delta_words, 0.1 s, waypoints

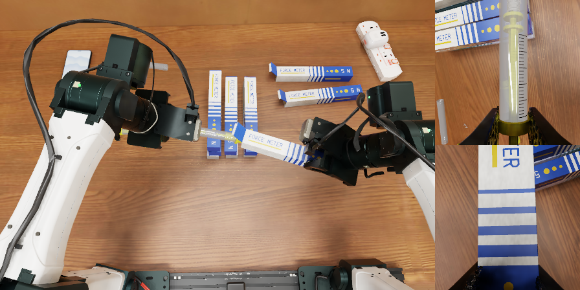R 189 610 185, -49 86 16, 31 0 95, 32. L -107 575 246, 28 93 22, -16 27 -95, 21. Camera 801, -1 94 34, 100 1 0

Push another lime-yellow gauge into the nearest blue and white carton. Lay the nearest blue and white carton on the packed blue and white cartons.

R right 0 ccw 1 close 2 L right 7 down 2 near 3 tipnear 1 ccw 2 tipleft 1 close 21
